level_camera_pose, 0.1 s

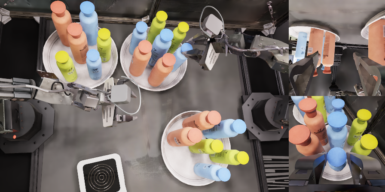R 256 647 334, -66 69 29, 40 -1 92, 38. L 88 708 139, 86 52 -2, -2 7 100, 65. Camera 846, 17 96 24, 99 -17 0
R564662334434569529540499592038 L522677285586552498498507600065

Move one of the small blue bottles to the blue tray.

R565666334436571529541500591000 L522677285586552498498507600066
